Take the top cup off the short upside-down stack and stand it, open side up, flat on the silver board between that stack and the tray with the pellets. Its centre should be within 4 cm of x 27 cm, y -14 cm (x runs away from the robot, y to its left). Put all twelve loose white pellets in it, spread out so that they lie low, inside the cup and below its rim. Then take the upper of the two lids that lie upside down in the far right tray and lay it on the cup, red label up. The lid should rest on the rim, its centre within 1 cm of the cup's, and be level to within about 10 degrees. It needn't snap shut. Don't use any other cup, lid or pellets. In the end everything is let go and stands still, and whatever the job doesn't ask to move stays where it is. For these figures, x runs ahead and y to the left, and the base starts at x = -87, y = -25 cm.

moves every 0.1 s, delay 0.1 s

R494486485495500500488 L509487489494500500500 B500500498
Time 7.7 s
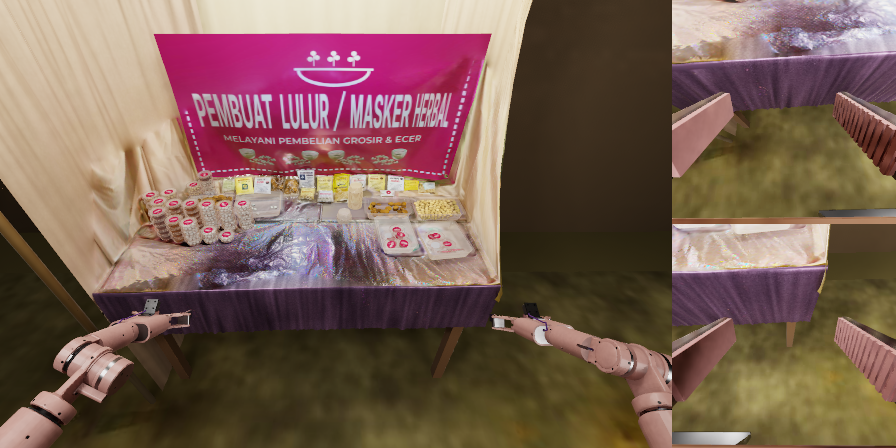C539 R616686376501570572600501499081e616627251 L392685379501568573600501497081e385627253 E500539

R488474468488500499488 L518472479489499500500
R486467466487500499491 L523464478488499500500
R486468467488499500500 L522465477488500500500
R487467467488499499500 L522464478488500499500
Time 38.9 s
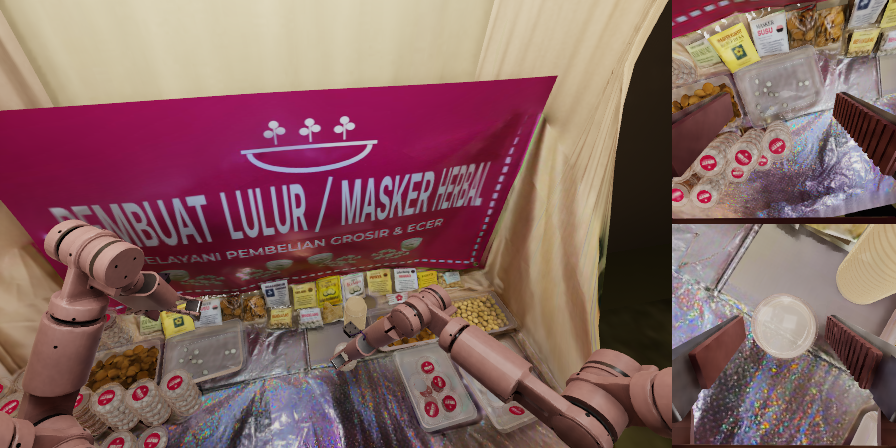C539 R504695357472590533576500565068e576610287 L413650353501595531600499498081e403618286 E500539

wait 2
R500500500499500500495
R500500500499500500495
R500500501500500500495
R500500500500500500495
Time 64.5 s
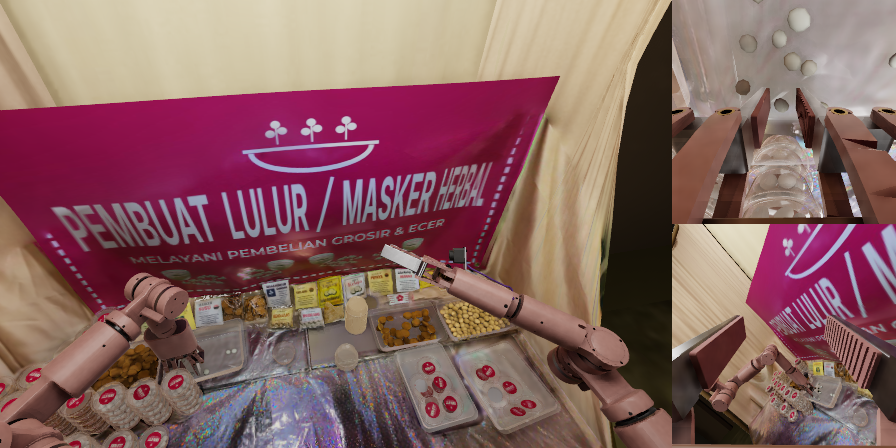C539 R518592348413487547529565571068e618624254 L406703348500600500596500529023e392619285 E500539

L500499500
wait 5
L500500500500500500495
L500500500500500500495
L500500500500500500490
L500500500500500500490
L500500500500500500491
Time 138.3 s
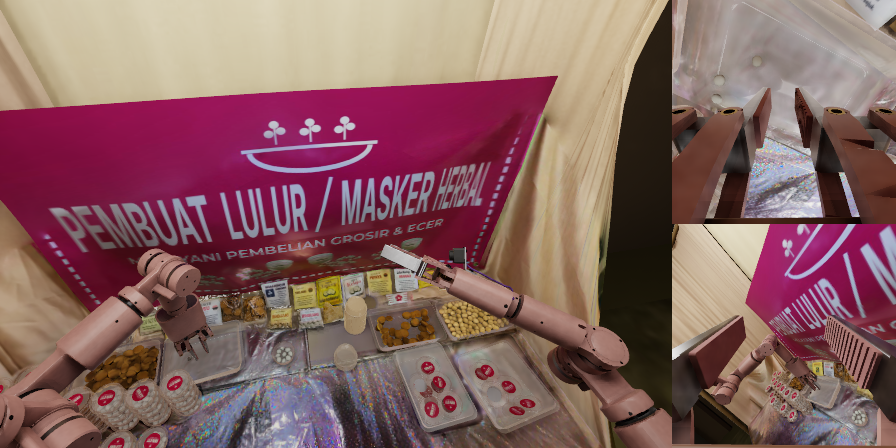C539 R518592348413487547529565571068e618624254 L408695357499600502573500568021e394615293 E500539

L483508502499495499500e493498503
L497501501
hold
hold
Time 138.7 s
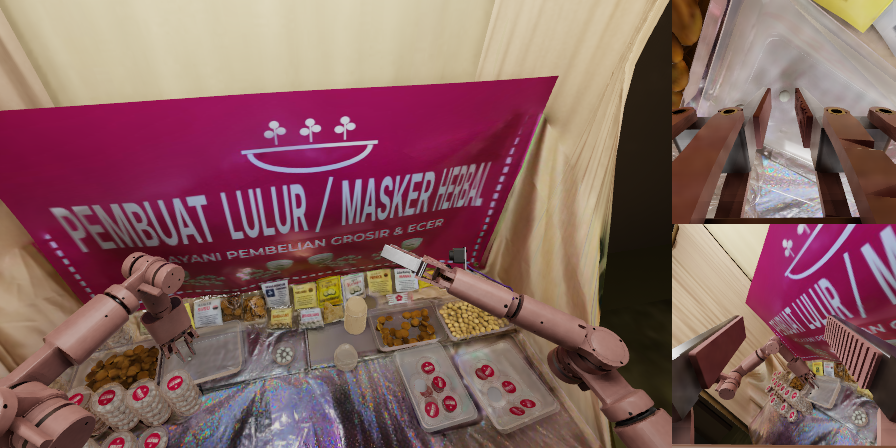C539 R518592348413487547529565571068e618624254 L401699358500600500568500574021e390614295 E500539

hold
L500501500
L501502500
L501502500
L501503499
L501503500
L501502500
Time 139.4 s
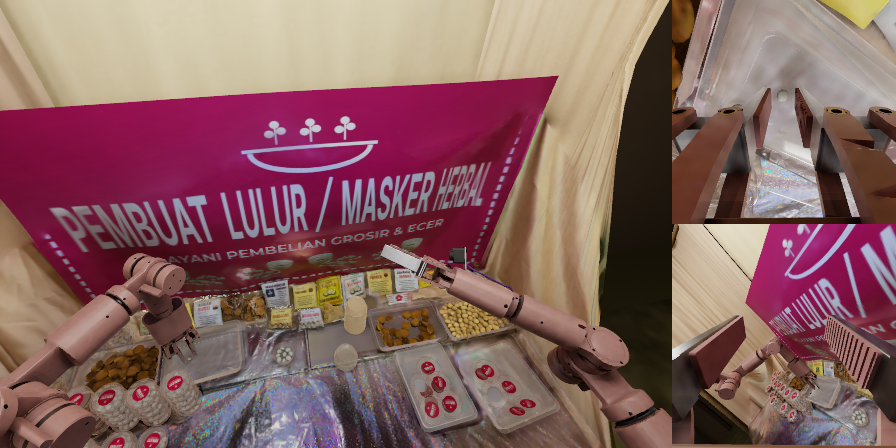C539 R518592348413487547529565571068e618624254 L401700358500600500568500573021e390614295 E500539

L500502500
L500503500
L500503500
L500503500
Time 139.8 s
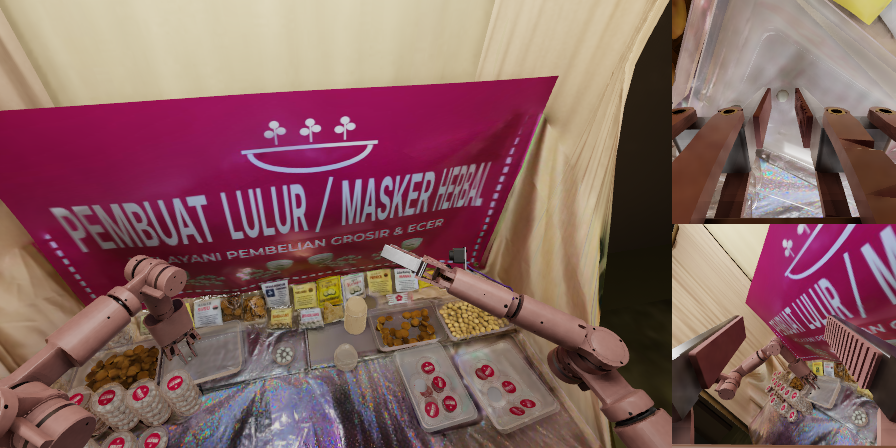C539 R518592348413487547529565571068e618624254 L402701358500600500568500573021e390614295 E500539

L500503500
L500503500
L500502500
L501501500
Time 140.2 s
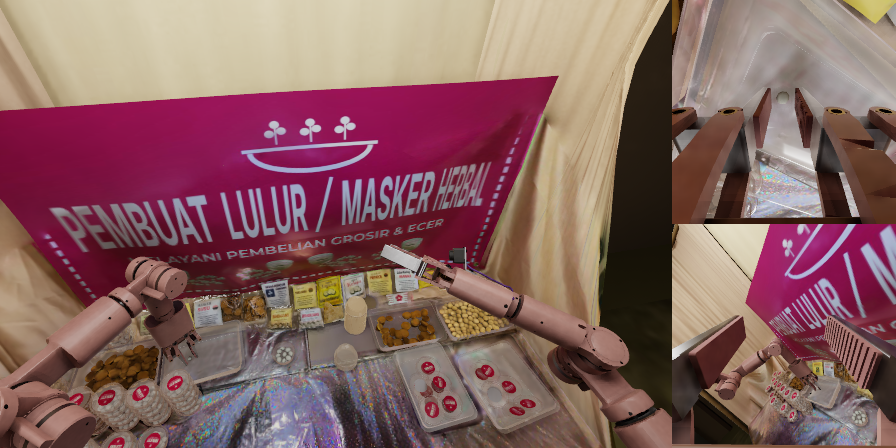C539 R518592348413487547529565571068e618624254 L401702358500600500568500573021e390614295 E500539

hold
hold
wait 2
L500501500500500501495
L500500500500500501495
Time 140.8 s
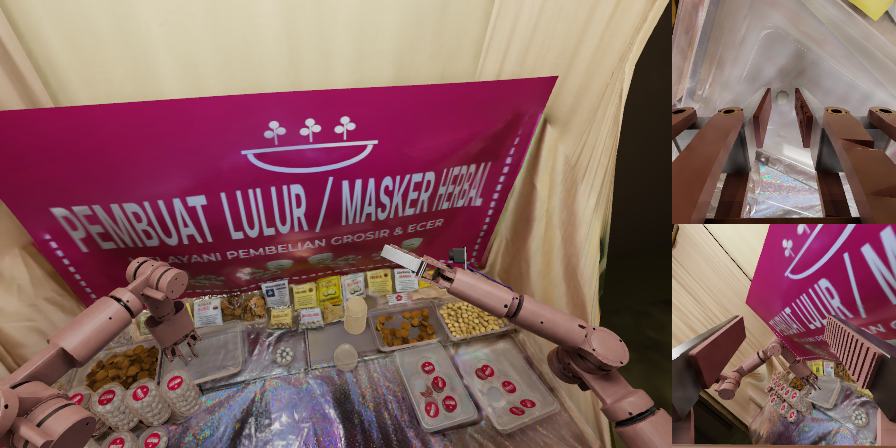C539 R518592348413487547529565571068e618624254 L402703358500600500568500573021e390614295 E500539

L500500500500500500490
L499500500500500500491
L500500500500500500492
hold
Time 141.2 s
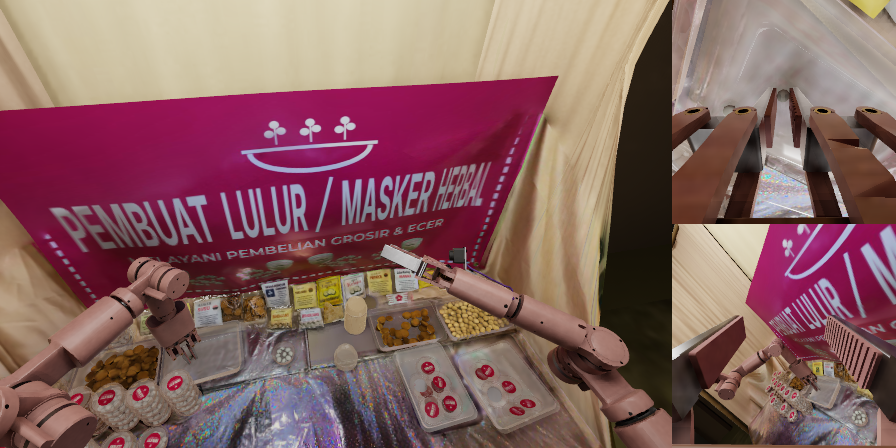C539 R518592348413487547529565571068e618624254 L402703358500600500568500573011e390614295 E500539

hold
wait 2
L504479500
L508458501
L522456506
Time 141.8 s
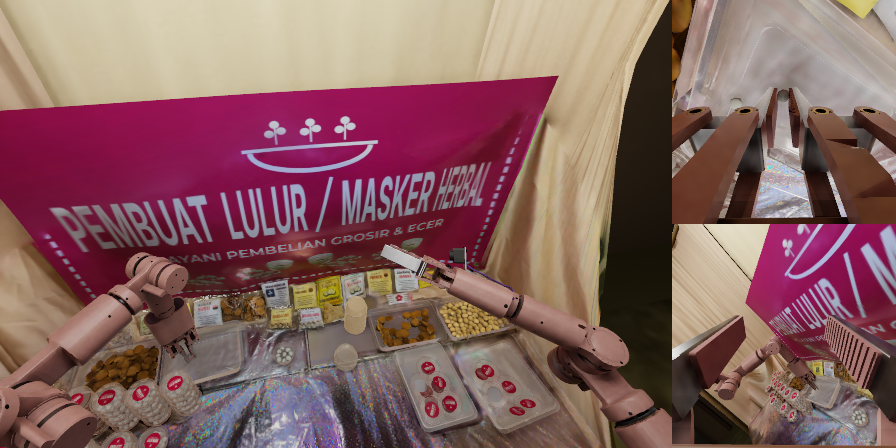C539 R518592348413487547529565571068e618624254 L403697357500600499568501573010e391613295 E500539

L533462508
L537463509
L537463509
L522478506
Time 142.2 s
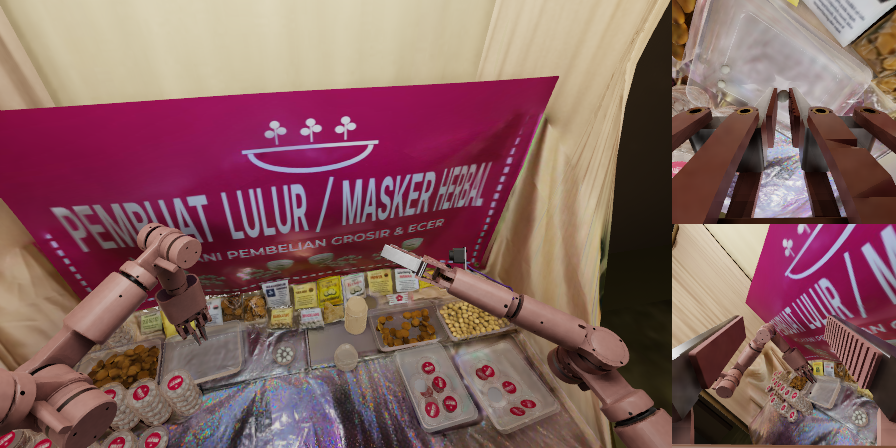C539 R518592348413487547529565571068e618624254 L416680360500600499568501574010e398610300 E500539

L507494503
hold
hold
hold
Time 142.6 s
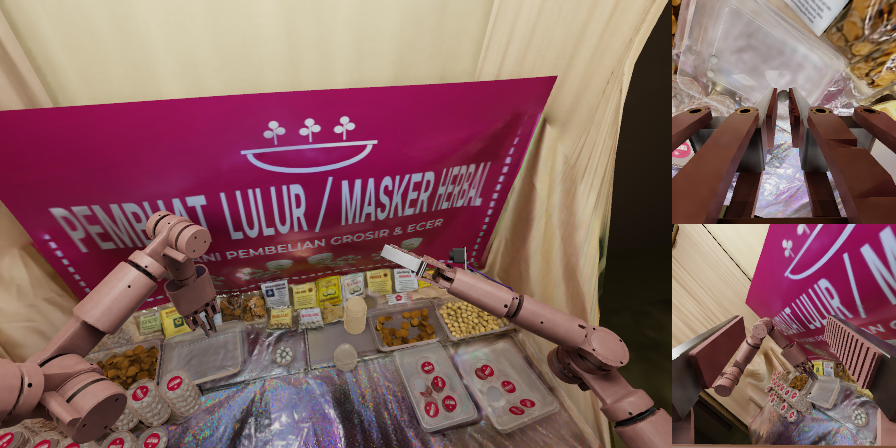C539 R518592348413487547529565571068e618624254 L420676361500600500568500573010e402608302 E500539

L507505501501504501500e503501498
L528519502505515502500e509506492
L555534501509529502500e515511484
L578541493511538501500e519514479
L590537484512540499500e521513477
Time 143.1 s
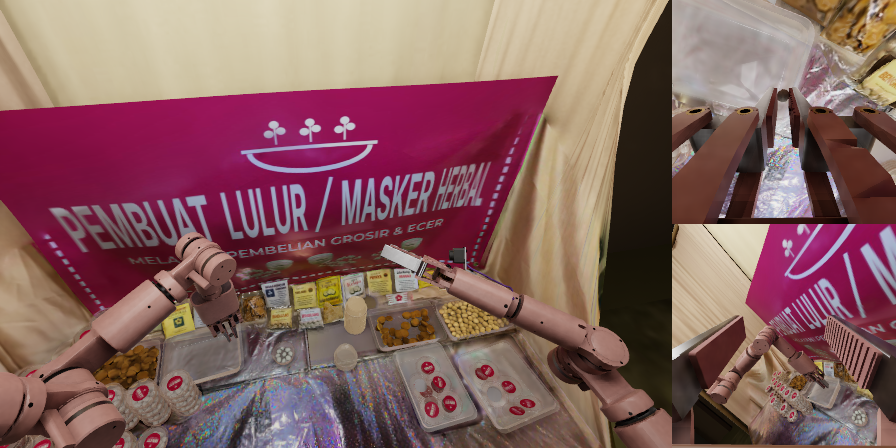C539 R518592348413487547529565571068e618624254 L436686362500599511587495549010e406611298 E500539

L585528479511535497500e518511479
L558516481506523498500e512506486
L522506490502509499500e505502495
L504501498
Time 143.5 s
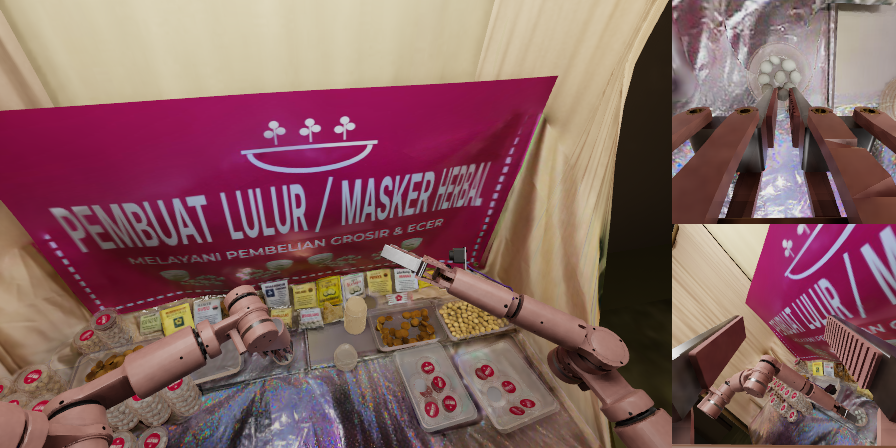C539 R518592348413487547529565571068e618624254 L465696355510597521599488509010e412615290 E500539

hold
hold
hold
L500500500500500500513
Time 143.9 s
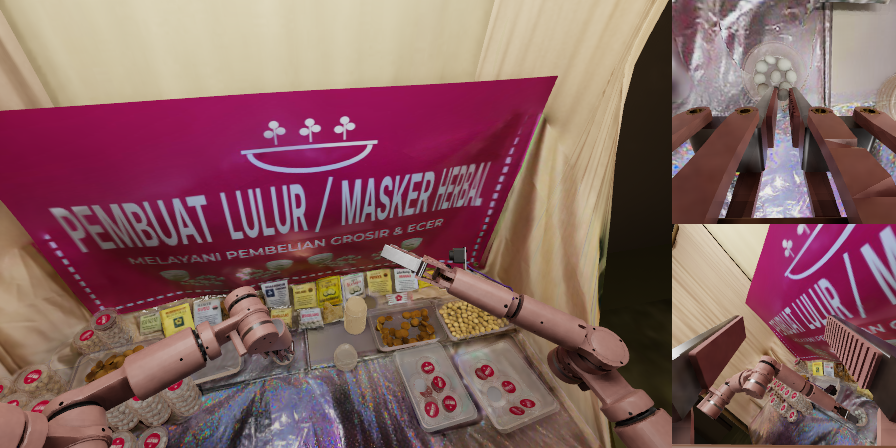C539 R518592348413487547529565571068e618624254 L465696355510597522599488508010e412615290 E500539

L500500500500500500513
L500500500500500500510
hold
hold
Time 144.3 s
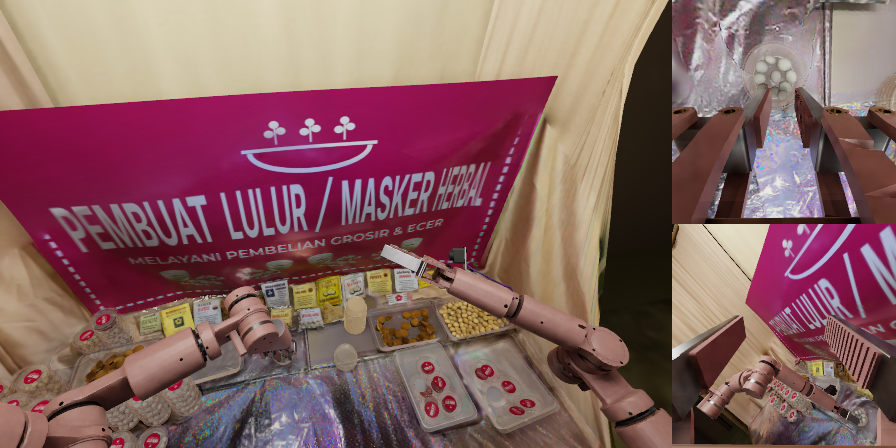C539 R518592348413487547529565571068e618624254 L465696355510597522599488508021e412615290 E500539

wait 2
L484484495497496502500
L468468490494492504500
L464463490493491504500
L463463490493490503500
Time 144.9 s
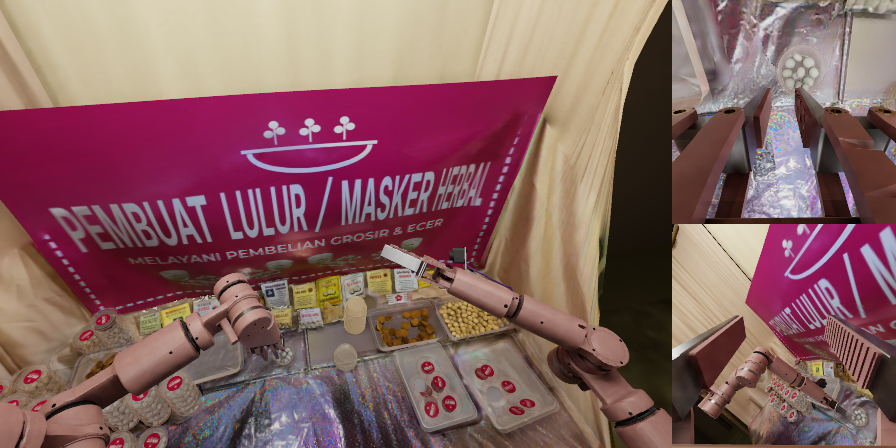C539 R518592348413487547529565571068e618624254 L456688352504599516599493515021e411615291 E500539

L463462491493490503500
L463463491493491504500
L480478496497495502500
L496494501
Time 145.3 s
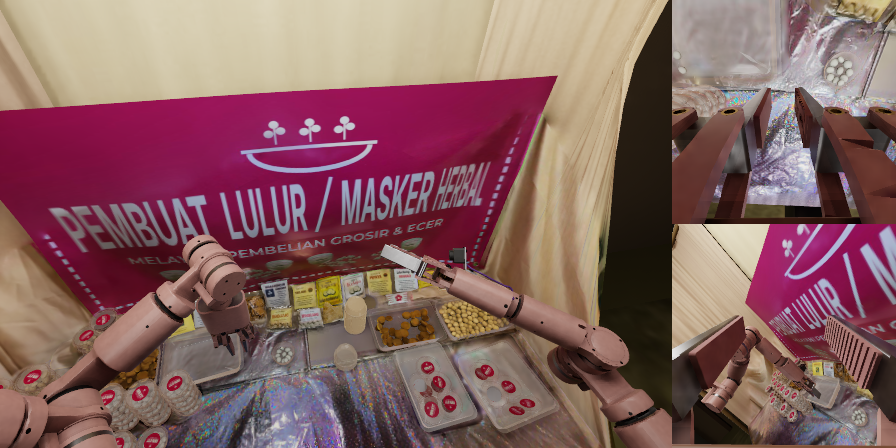C539 R518592348413487547529565571068e618624254 L441673348497600507596501528021e409613294 E500539

hold
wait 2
L491509500499500499500e495503497
L466530500496500498500e481509491
L436550498494499498500e466514483
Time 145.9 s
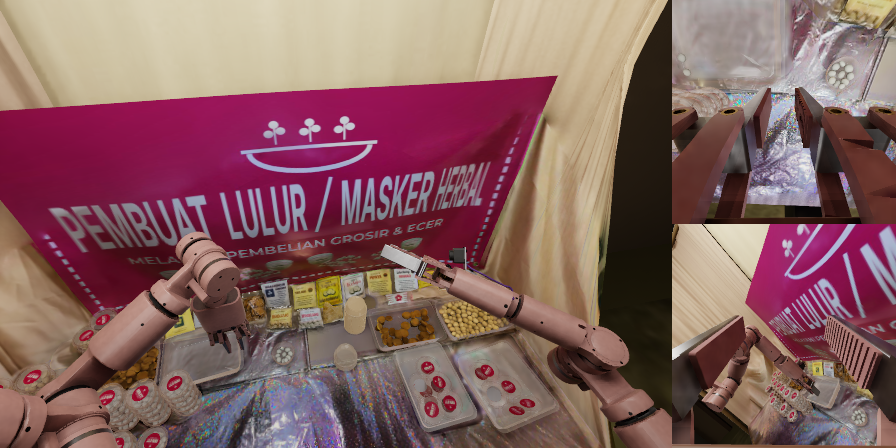C539 R518592348413487547529565571068e618624254 L437675349499600506596499528021e406614293 E500539

L416557495495498499500e459515478
L416549492497499500500e462512477
L440531492e474507484
L475512496e489503493
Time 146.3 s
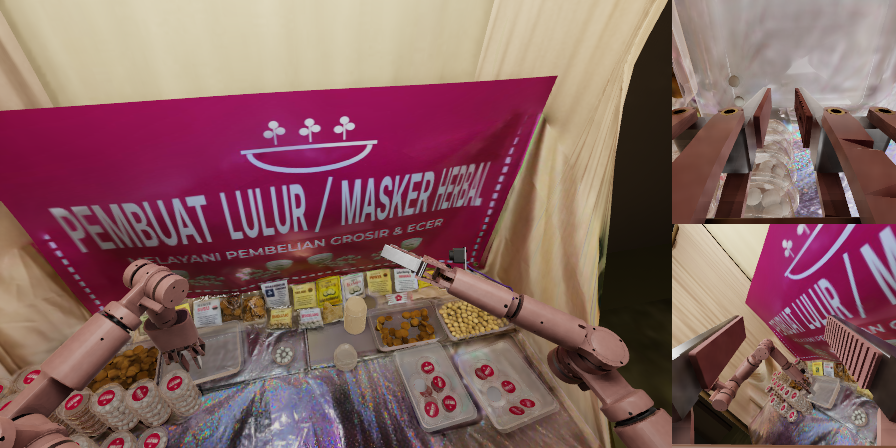C539 R518592348413487547529565571068e618624254 L406696348500600500596500529021e393619286 E500539

L495502498
L500500500
hold
hold
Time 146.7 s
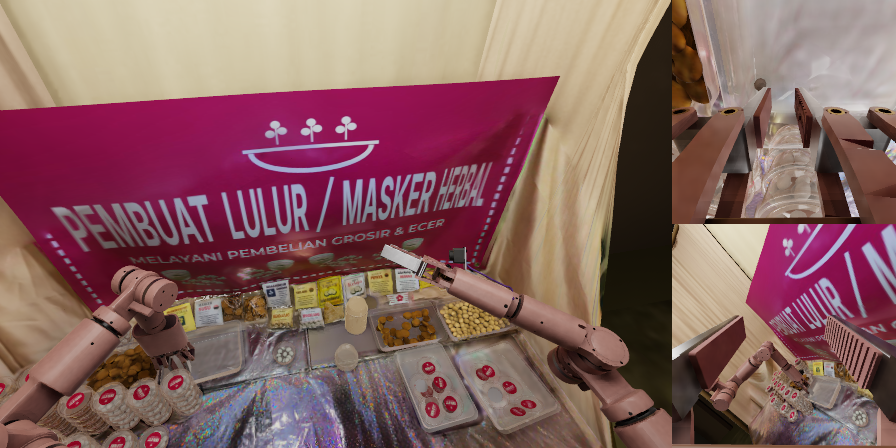C539 R518592348413487547529565571068e618624254 L402697347500600499596500530021e390619285 E500539

L500501500500499500495
L500502500500499500495
L500503500500500500490
L500503500500500500491
L499502500500500500492
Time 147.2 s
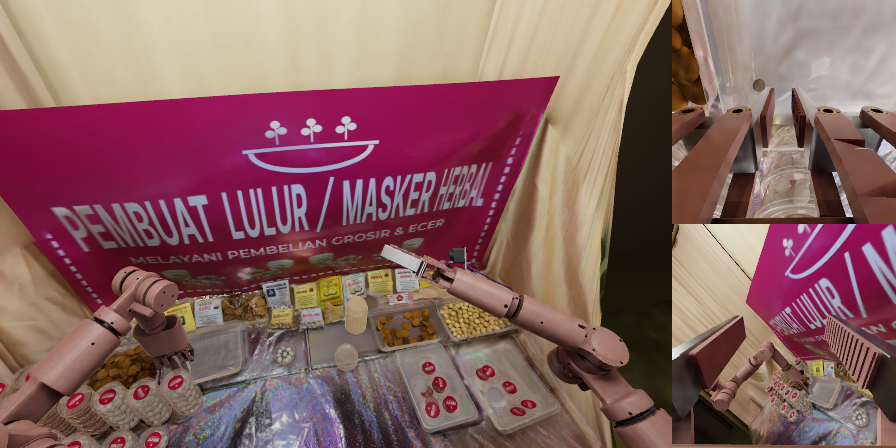C539 R518592348413487547529565571068e618624254 L403698347500600500595500530013e390620285 E500539

L500502500501499500494
L500503500500499500495
L500503499500500500495
L500503499
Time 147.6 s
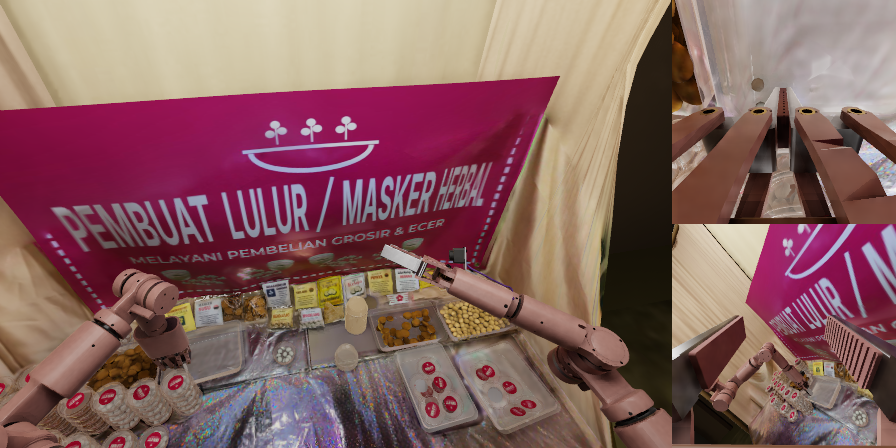C539 R518592348413487547529565571068e618624254 L403699347500600500595500530000e390620284 E500539

L500502501
hold
L500500500500500500505
hold
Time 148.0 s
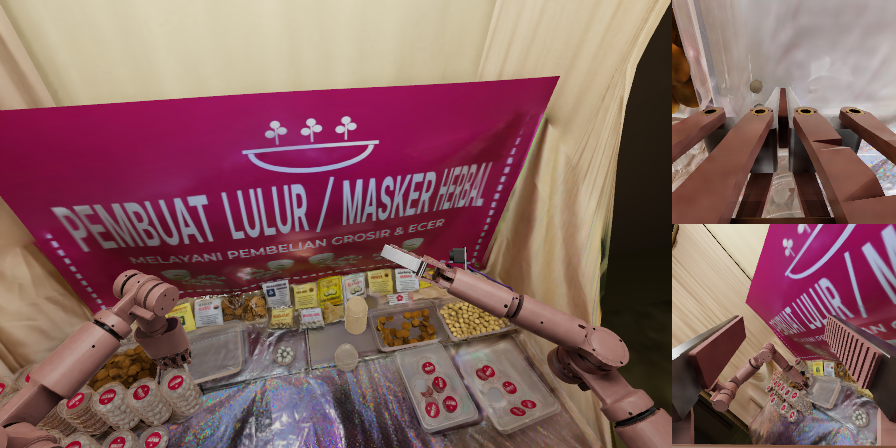C539 R518592348413487547529565571068e618624254 L403700347500600500595500530000e390620284 E500539

hold
L500502500
L500503500
L500502500
L500502500
L500502500
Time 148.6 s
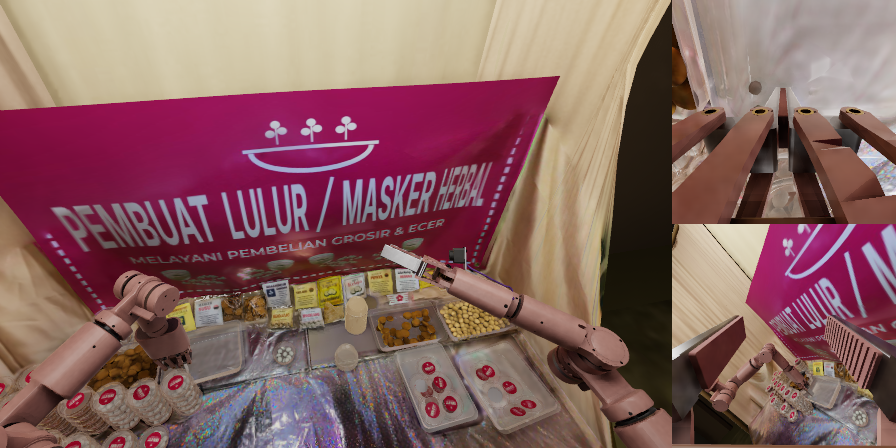C539 R518592348413487547529565571068e618624254 L403701347501600500595499530000e390620284 E500539

L500503500
L500503500
L500502500
L500502500
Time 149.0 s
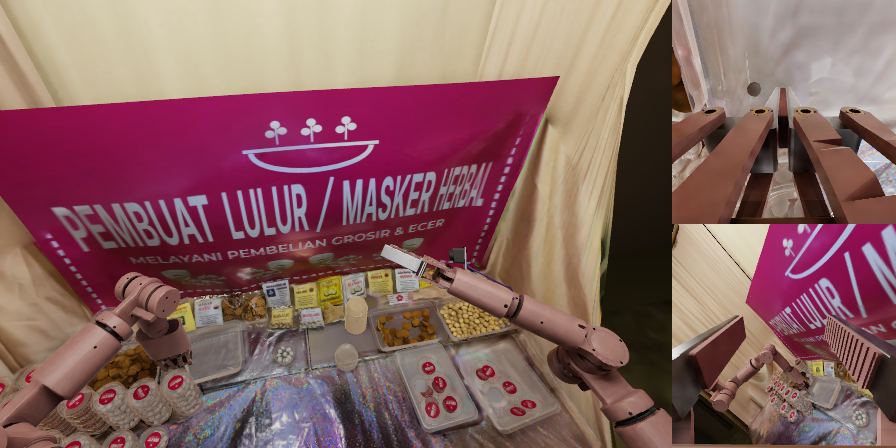C539 R518592348413487547529565571068e618624254 L403702347501600500595499530000e390620284 E500539

L500502500
L500503500
L500503500
L500502500
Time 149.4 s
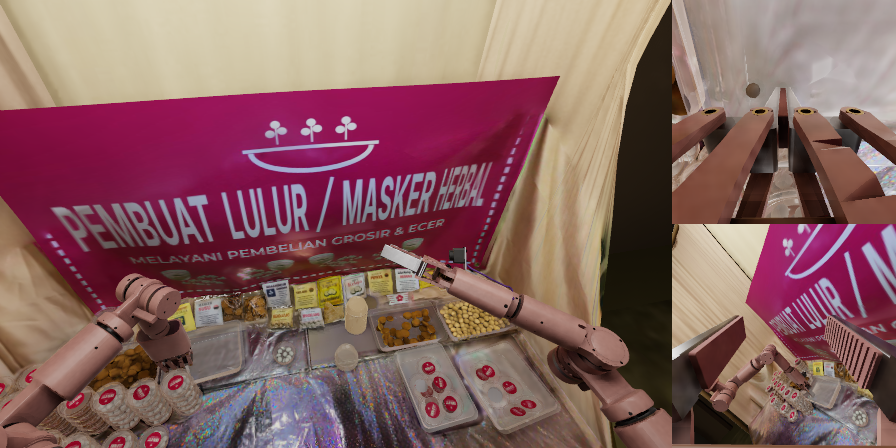C539 R518592348413487547529565571068e618624254 L403703347501600500595499530000e390620284 E500539

L500500500
hold
hold
L500499500
L500498499
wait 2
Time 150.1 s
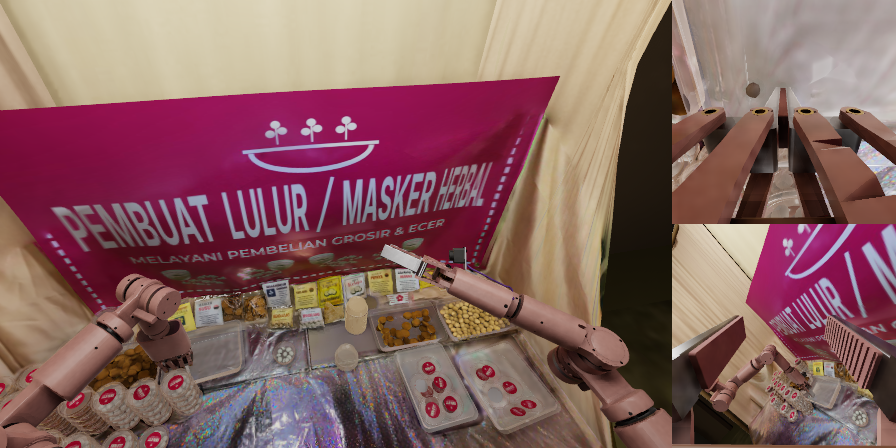C539 R518592348413487547529565571068e618624254 L403703347501600500595499530000e390620284 E500539

L499499501
L499501503
L499503503
L499501502
L499499502
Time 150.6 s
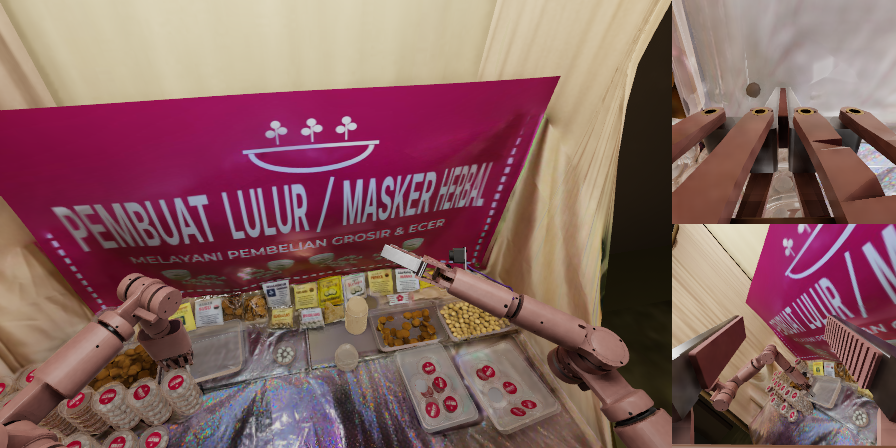C539 R518592348413487547529565571068e618624254 L403703348500600500595499530000e390620285 E500539

L499499503
L499499503
L499498503
L499498503
